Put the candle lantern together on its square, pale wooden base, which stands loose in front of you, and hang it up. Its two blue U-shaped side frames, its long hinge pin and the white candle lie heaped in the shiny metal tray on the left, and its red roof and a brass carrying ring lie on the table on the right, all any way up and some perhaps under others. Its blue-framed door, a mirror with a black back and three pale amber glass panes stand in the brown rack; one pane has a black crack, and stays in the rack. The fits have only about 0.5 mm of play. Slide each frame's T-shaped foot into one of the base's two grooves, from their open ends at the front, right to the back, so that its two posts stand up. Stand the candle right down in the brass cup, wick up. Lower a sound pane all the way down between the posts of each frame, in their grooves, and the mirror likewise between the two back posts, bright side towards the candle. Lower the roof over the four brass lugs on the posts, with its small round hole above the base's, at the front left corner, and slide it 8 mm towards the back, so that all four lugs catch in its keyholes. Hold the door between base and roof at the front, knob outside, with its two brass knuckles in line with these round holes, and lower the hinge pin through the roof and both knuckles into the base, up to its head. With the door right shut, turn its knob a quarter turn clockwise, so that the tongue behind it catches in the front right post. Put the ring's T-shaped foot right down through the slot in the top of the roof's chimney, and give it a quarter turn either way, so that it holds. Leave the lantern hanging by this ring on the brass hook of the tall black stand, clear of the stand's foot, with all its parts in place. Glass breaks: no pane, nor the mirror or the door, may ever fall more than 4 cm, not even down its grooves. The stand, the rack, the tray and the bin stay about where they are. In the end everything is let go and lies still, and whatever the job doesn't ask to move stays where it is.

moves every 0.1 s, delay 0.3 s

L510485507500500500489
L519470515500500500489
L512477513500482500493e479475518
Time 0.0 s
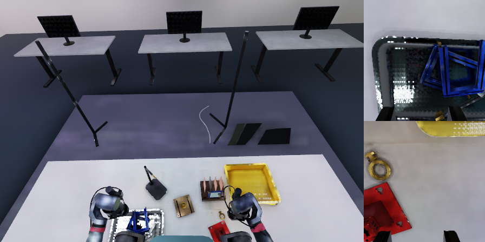C546 R579807328505600497600495501045e596755270 L399797333502600504600498508045e391751270

L502492505500462499500e491488506
L500500499499455498500
L500501499498454498500
L501500500499454498500e498497501
L501500500499455498500e497495500
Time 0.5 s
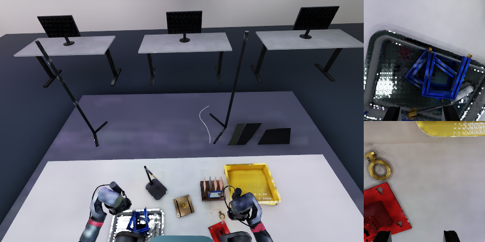C546 R579807328505600497600495501045e596755270 L404789337502600505593496537035e385744275

L500500499499455498500
L500500500499454498500
L501500501499454498500e498497500
L501500501499455498500e497496500
L500500500499455498500
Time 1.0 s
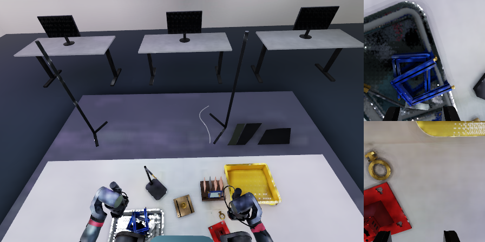C546 R579807328505600497600495501045e596755270 L404790336502600504532495595035e385745275

L500501499499454498500
L500500500500474498500e498498499
L500499501500495499500e497496499
hold
hold
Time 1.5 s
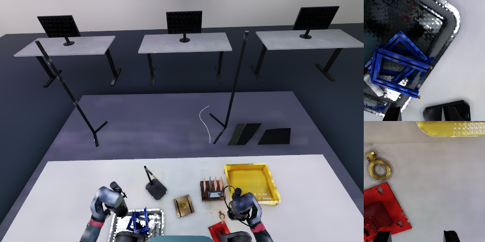C546 R579807328505600497600495501045e596755270 L404790336502600504447497585035e385745275

hold
L502502500499499499500e500500502
L508508502497496497500e501500507
L516515504493492494500e501501515
L523520505489489493500e502500522
L525524505486485493500e503499528
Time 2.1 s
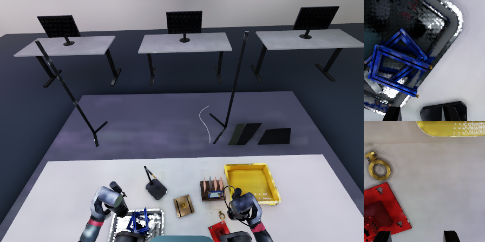C546 R579807328505600497600495501045e596755270 L404790336503600504443498582035e385744275

L525526504484482495500e503497531
L522527502482479498500e504494533
L516526501481477501500e505492534
L507524500480474505500e505490534
L499521501481473510500e506488532
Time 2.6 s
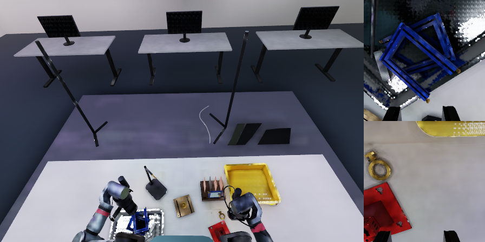C546 R579807328505600497600495501045e596755270 L417802337516597482423524559035e386744288

L491518503484473513500e505486530
L485514504487474514500e505486525
L479509505490476515500e504486521
L480506506492479514500e503488517
L483503506495484511500e503491513
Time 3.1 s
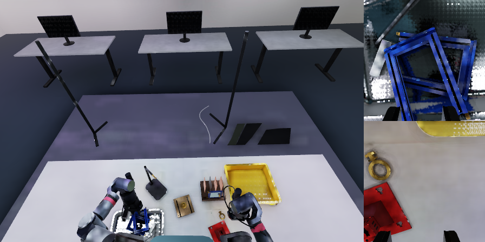C546 R579807328505600497600495501045e596755270 L419813337518590461404524512035e389739302

L489501504498491506500e501494507
L495500502500496502500e500497502
hold
hold
hold
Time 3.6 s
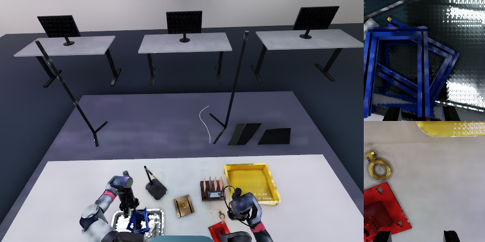C546 R579807328505600497600495501045e596755270 L410816339513588455403503478035e390734310

hold
L501506497
L502511495
L503514492
L503514492
L502514491
L503515492
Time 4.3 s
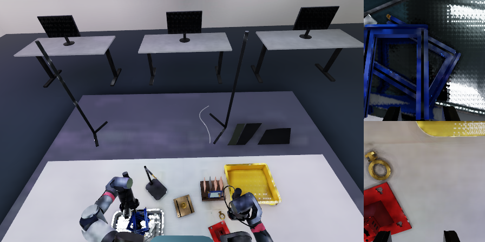C546 R579807328505600497600495501045e596755270 L410819338514589456403503477035e390735309

L503515491
L503512493
L502511493
L502511493
L501509494
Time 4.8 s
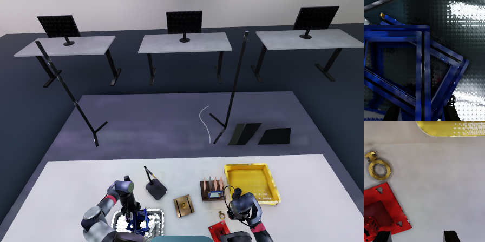C546 R579807328505600497600495501045e596755270 L411825335514588456403503476035e391738308

L501507495
L501504497499500500466
L501502498499500500466
L501501499500500500480
L501500499500500499486
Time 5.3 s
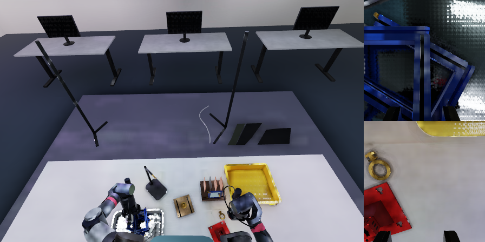C546 R579807328505600497600495501045e596755270 L412829333514588455403503476028e392739307

L501500499500500500485
L500500500500500500485
L500489500
L500477500
L499471500
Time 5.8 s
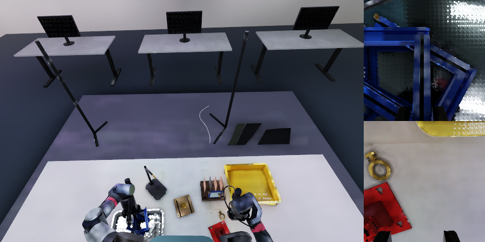C546 R579807328505600497600495501045e596755270 L412829332514588455403503476016e392740307

L499472500
L511466501
L523460501e491477504
L517474502e495484505
L503492502
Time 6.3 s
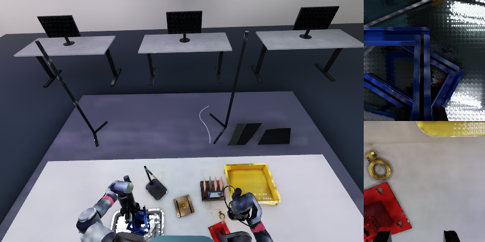C546 R579807328505600497600495501045e596755270 L413818332514588455403503476016e387734305

hold
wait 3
L503500500501502499490e500501500
L512502499504508497490e501503499
L525504498507515493490e501507497
L538504497511522490490e502510495
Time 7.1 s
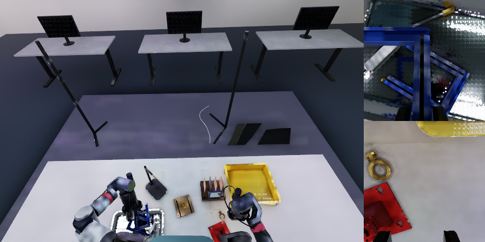C546 R579807328505600497600495501045e596755270 L418809332514588455403504477016e386729306

L547502496514526487490e502512493
L555498494516528485490e502513492
L558492492518528484490e502513491
L559486491519527483490e502513490
L555482490518524483490e502512490
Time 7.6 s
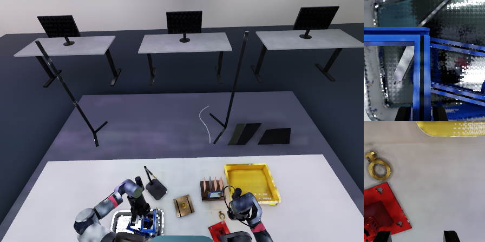C546 R579807328505600497600495501045e596755270 L431811332514593465402518508016e386732305

L548480490516520485490e502510491
L537482492513515488490e502508494
L523488495508509493490e502505496
L510495497503503497490e501503499
L503498499
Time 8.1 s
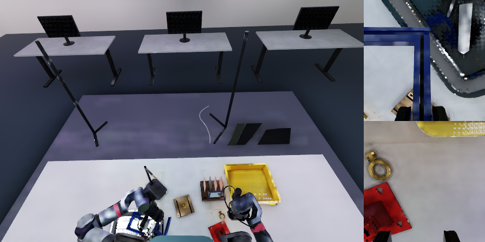C546 R579807328505600497600495501045e596755270 L460803327531594487427532560016e387738300

hold
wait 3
L504501501501501499490e502503500
L514505504503504495490e505509499
L528510508507507490490e510518496
L538514510510508486490e515525492
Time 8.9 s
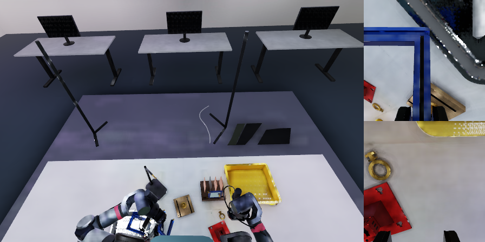C546 R579807328505600497600495501045e596755270 L464801326535593490431532565016e387739299

L547516511513510484490e520530489
L551516511516510483490e524532486
L554513510518510483490e527532484
L553511509520509485490e529531482
L551508508520508487490e530528482
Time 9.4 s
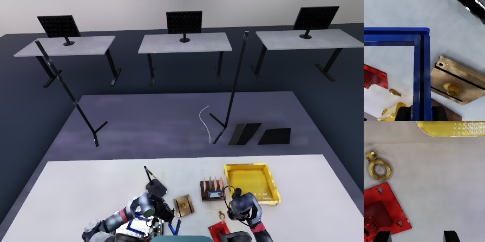C546 R579807328505600497600495501045e596755270 L481806332554584501450531581016e394749295

L545505505519507489490e529524483
L538502504516505492490e525518484
L528501501512503494490e520513488
L518500500508502496490e512508492
L507501499e505503496
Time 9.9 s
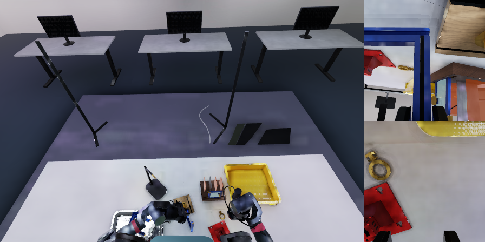C546 R579807328505600497600495501045e596755270 L506810337573566518469508595016e407763287

L503500499
hold
hold
hold
L501503502
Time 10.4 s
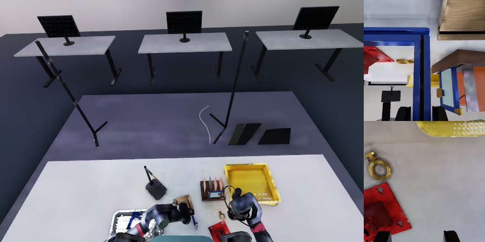C546 R579807328505600497600495501045e596755270 L512810338577560523472500596016e411766284

L501505505499500500490
L502504507
L502502508499501500490
L501501506
L500500506
L499500506
L498500506
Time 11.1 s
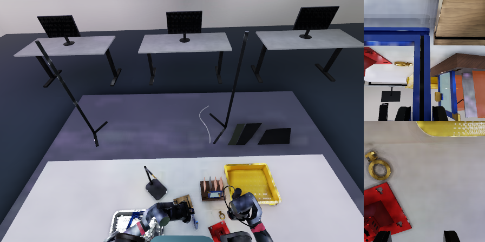C546 R579807328505600497600495501045e596755270 L512812340577561521472501596016e412766286

L497500508
L497499510
L496499512
L495500512
L496501508
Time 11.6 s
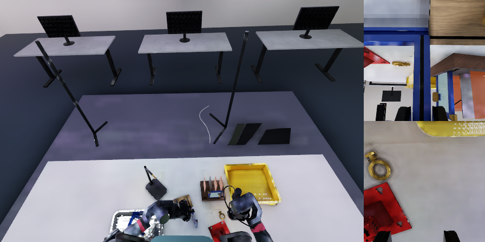C546 R579807328505600497600495501045e596755270 L512812342577561520473502596016e412765288

L497501507
L497500508
L496500508
L496501507
L497501507
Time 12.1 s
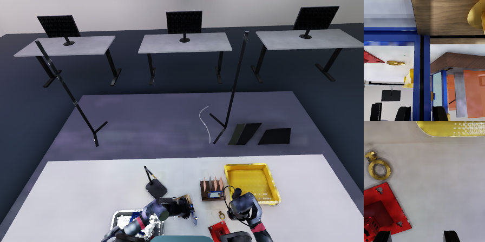C546 R579807328505600497600495501045e596755270 L511812346577560521473502596016e412764291

L497501508
L496501508
L496500507
L496500507
L497501506
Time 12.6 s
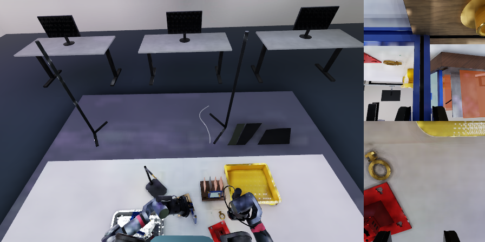C546 R579807328505600497600495501045e596755270 L511812348577560520473502596016e412764293

L497501506
L497500505
L497500505
L497501505
L497500505
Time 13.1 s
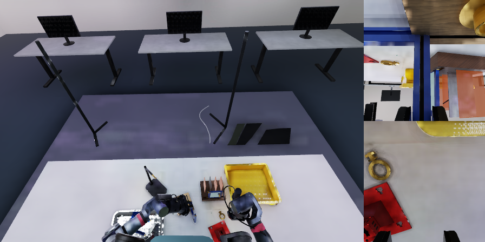C546 R579807328505600497600495501045e596755270 L510812350577560520473502596016e412763294

L497500505
L497501505
L497501505
L497500506
L496500506
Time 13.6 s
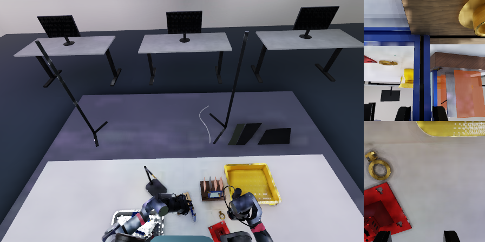C546 R579807328505600497600495501045e596755270 L510812351577560520473502596016e412763295

L496501505
L497501504
L498500503
L498500503
L498501503
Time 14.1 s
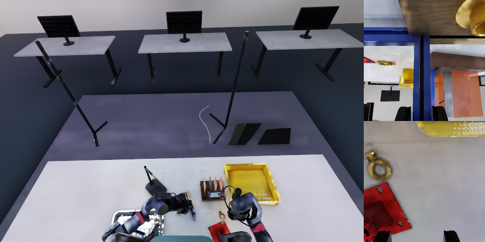C546 R579807328505600497600495501045e596755270 L509812352577560521473502596016e412763296

L498501503
L498500502
hold
hold
hold
hold
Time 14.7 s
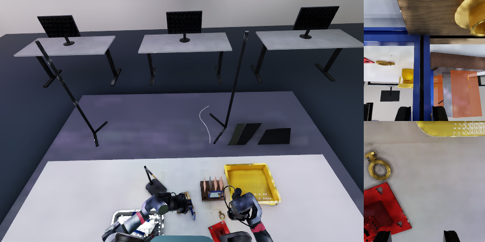C546 R579807328505600497600495501045e596755270 L509812353577561521473502596016e412763296

L500500500500500500515
L500500500500500500515
L488490496500500500512
L477479493
L472473494500500500507
L474472496500500500507
